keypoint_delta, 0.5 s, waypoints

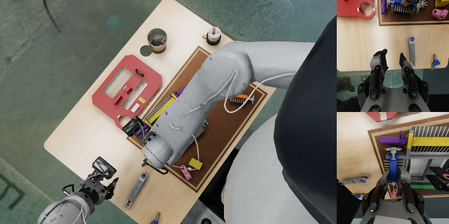R -50 1054 71, -14 98 13, 70 1 72, 16. L -193 986 -49, 35 82 45, 80 0 -60, 30. Camera 1109, 0 98 17, 100 0 0

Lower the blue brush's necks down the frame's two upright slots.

R501513501511501511489501488 L500500500504500497497500503
